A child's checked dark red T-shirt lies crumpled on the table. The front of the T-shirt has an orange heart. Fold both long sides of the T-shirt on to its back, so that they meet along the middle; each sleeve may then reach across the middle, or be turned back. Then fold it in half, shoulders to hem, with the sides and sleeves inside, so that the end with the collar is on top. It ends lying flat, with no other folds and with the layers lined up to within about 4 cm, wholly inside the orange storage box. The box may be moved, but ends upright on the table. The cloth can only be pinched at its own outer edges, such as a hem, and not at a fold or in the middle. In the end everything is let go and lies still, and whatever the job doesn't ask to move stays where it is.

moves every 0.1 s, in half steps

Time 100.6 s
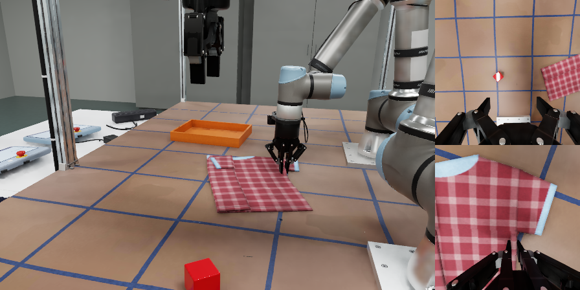C518 R555608516499600500600501509012 L496523399500600500525500597089

R502500499500500500488
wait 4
R497476500
R494454499
R486428498500500490490
R474408499501500482490
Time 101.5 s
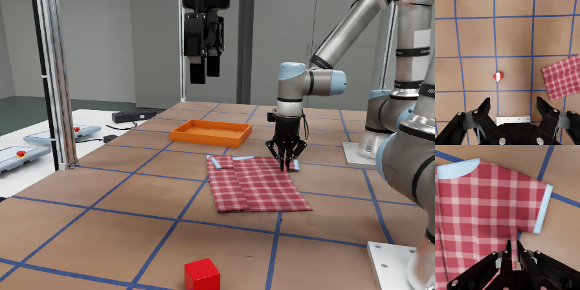C518 R556606516500600500600500509012 L496523399500600500525500597089

R463402497502500472490
R452398495504500465490
R436406494503500460490
R425416492505500459490
R413434492504500458490
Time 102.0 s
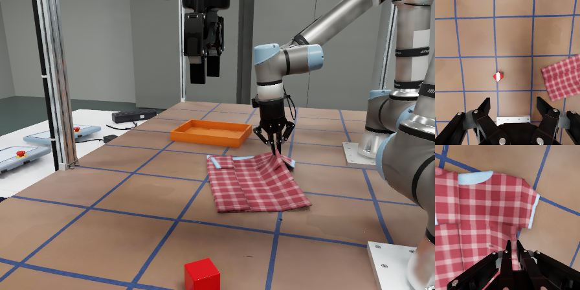C518 R547591516519598502598481508012 L496523399500600500525500597089

R404448491504500458490
R399470490504500458490
R394488490502500459490
R396510489502500459490
R399528490503500460490
